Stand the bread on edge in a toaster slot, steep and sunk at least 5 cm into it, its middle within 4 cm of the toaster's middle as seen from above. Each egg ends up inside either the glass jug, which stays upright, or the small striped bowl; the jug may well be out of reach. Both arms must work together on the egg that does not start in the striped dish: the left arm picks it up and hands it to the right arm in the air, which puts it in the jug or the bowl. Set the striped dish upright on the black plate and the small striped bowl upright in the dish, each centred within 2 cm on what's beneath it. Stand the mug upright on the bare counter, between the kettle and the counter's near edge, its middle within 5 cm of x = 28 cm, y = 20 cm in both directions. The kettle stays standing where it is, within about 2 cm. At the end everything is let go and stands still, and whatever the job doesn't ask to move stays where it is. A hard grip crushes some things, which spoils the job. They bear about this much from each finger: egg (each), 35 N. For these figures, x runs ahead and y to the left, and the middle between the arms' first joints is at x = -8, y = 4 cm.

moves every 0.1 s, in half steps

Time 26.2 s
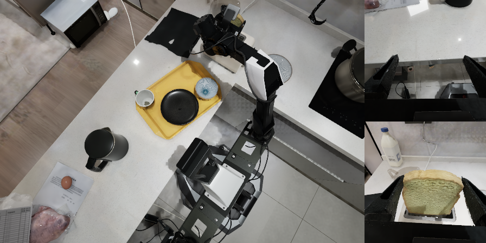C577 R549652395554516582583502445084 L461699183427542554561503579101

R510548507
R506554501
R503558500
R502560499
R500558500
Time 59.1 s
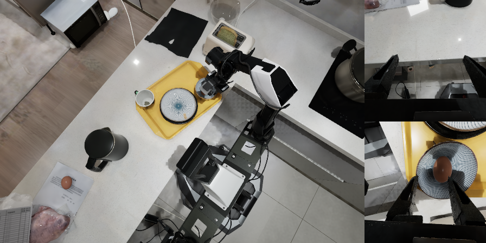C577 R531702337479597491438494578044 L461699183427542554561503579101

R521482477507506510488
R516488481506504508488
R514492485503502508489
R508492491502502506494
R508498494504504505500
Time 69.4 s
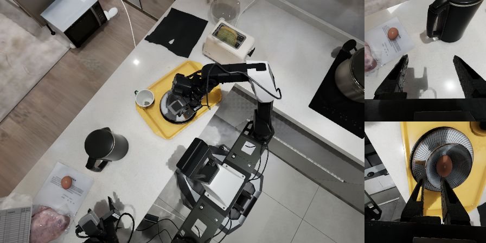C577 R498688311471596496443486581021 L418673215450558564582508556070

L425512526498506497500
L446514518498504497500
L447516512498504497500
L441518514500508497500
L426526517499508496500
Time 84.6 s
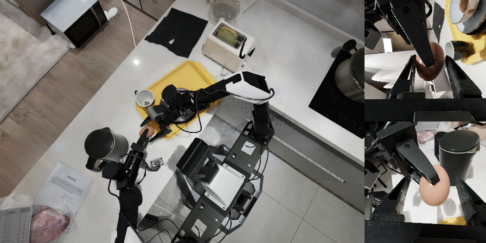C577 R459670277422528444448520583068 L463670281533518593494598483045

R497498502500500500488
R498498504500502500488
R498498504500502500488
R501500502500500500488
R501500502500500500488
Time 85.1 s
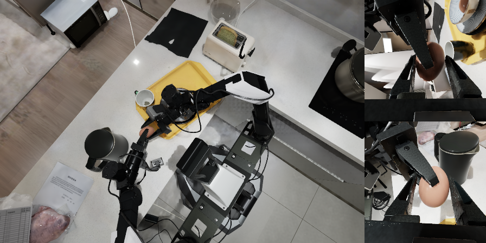C577 R459669277422527444448520583046 L463670281533518593494598483045

R498500501500500500488
R500498500500500500488
R500498500500500500494
R500498500501500502494
R500500500500500500494
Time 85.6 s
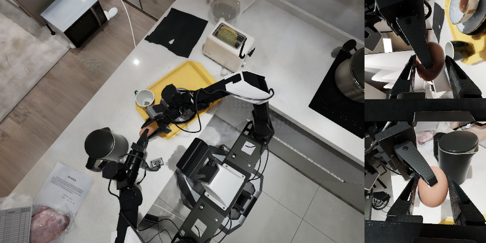C577 R459669278421527445448520583044 L463670281533518593494598483045

R500500500500500500504
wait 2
L500500500501500502524
L500500500501500502524
L500502497500500500515
L502502499
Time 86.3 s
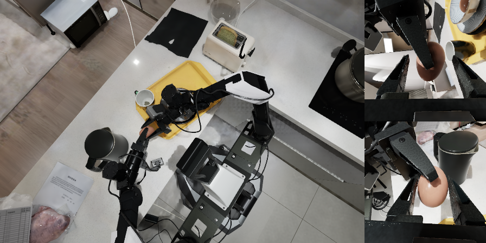C577 R459669278421527445448520583044 L463670281533517593494598484067

hold
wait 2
L496498488
L492496479
R507508510503500498500 L484490455
R514514522506500495500 L475486436
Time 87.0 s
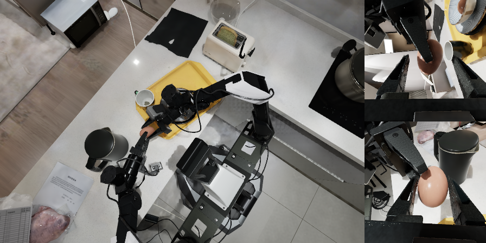C577 R459671278422529444448520583044 L462669275534517592494599484067

R511510519505500496500 L480490453
R517514537508502494500 L480492455499496498500
R529522553511500492500 L478496449499494496500
R532526561513502490500 L474498445496492495500
R532524561514502492500 L476494451498488494500
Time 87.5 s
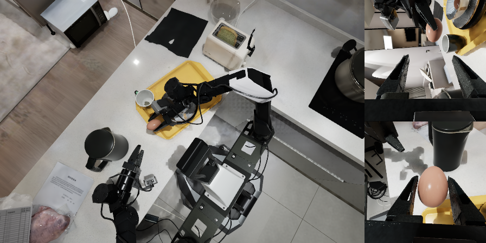C577 R465677287425539447449516584044 L456668263531517594497599483067

R535526561514502489500 L476498453498484491500
R539530566516502488500 L477500452499484488500
R528520549511502492500 L482500466500488493500
R527518550510504493500 L482500466500486493500
R530524555513502490500 L479502461499484488500
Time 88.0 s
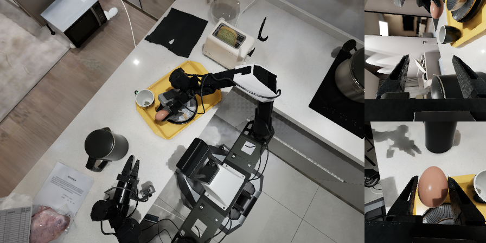C577 R471682298428549451450511586044 L452668255522516596507598482067

R538532564515502487500 L477502455498482487500
R527522547510502490500 L482502469497486492500
R524518549510502493500 L483502467497486492500
R530524555512500493500 L479502461499482488500
R536532565514502489500 L477502455499480488500
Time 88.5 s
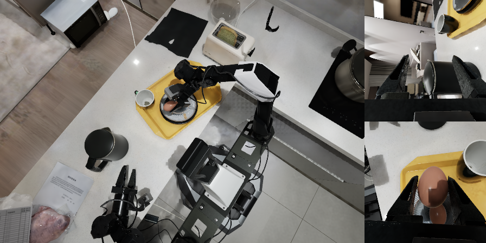C577 R479690310433560457450506586044 L447668246510516598520596482067

R526524548511504492500 L483502467498486491500
R523528545508504491500 L479502461497484490500
R528538549513500490500 L472502449498478484500
R526540545510502490500 L474502452498480487500
R515542531504502492500 L472504449496478488500
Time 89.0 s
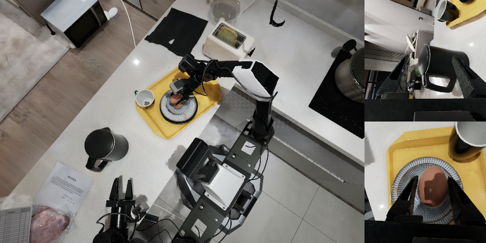C577 R486697322437569464451500587044 L441669235495518598536592485067

R511546519504502495500 L466504441497472482500
R508536511 L475502456497478490500
R505524506 L478502457496480491500
R501516504 L476504453497480485500
R501514504 L473502453496478488500
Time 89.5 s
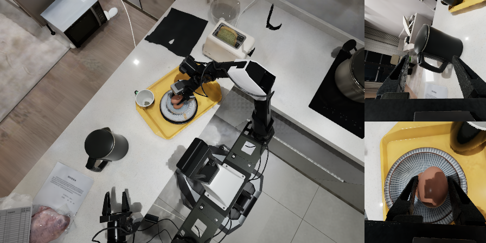C577 R487703323438570465451500587044 L435670224480522596550586491067

R502510503500500500514 L476504461498482491500
R502506503500500500511 L483502467500486493500
R502506503499500498507 L485504473498488494500
R502504503 L489502478498490494500
R502502503 L491502482498492494500
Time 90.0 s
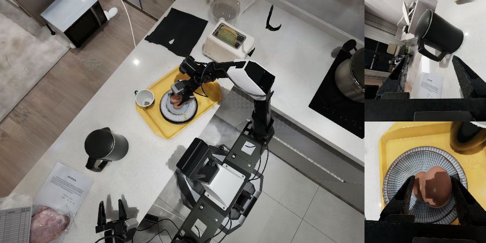C577 R487704324438570465451500587055 L431670217472524593557582496067

L492500486498494497500
L493500488499494496500
L492500486499494496500
L494500485500494497500
L494500489
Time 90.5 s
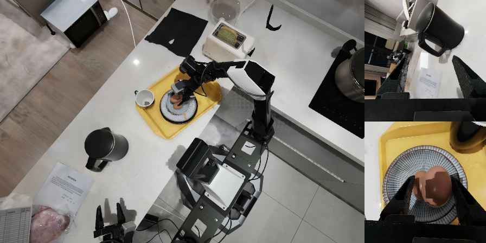C577 R487704324438570465451500587055 L429670214469525592559581498067

L496502495
hold
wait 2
R501494502
R504488502
R506470505
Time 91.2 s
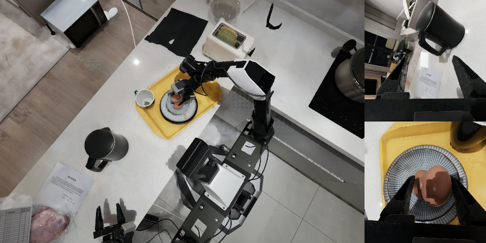C577 R487704324439571465451501587055 L429670214468525591559581499067

R509458506
R496448508
R482448506504502505500
R453464500505502506494
R433480490505502506494
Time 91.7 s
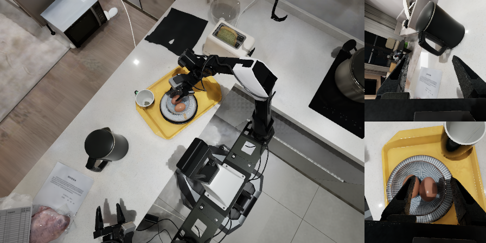C577 R485694326437570467452499588053 L429670214468525591559581499067

R443494487502500506488
R444504482501500504488
R433506480501504504488
R425502473500502507488
R449506478501500504492
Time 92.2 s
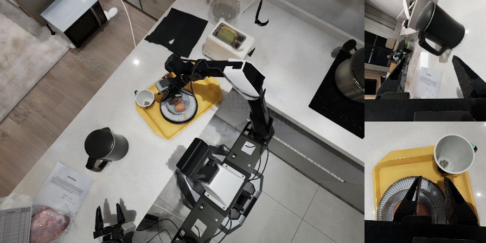C577 R469693322433568470455495589031 L429670214468525591559581499067

R459506481501500504500
R461502481498502504500
R461500481499502506500
R468502484
R475502486
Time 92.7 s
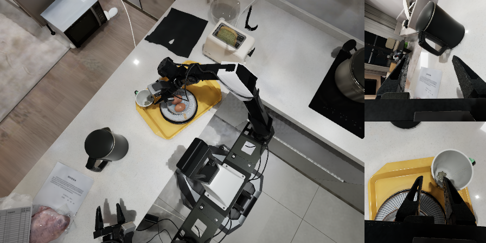C577 R461693319431566471456493590030 L429670214468525591559581499067

R479500488500502503500
R482500489
R484500489
R484500489
R482498489500502503500
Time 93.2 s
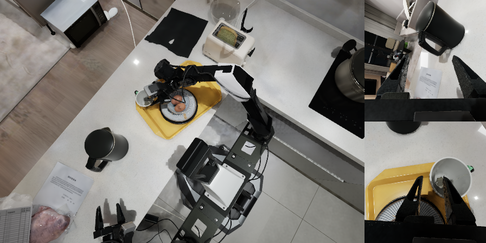C577 R458693318429565471457493590030 L429670214468525591559581499067

R487500490
R494500492
R498498497
R498498497
R499498496
R499500496
hold
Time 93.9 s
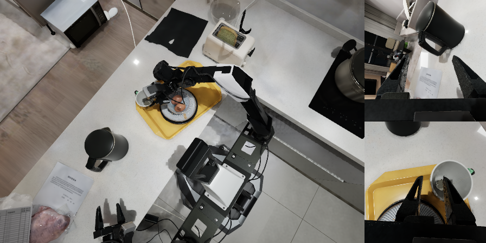C577 R457693317429564472458493590030 L429670214468525591559581499067

hold
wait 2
R496508498
R492518499
R488534497
R482552496
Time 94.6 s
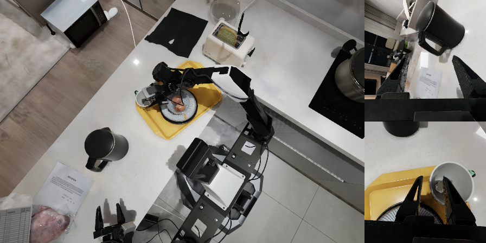C577 R454696317428563472458492590030 L429670214468525591559581499067

R484556495
R485554493
R488544494
R489534496
R493524498
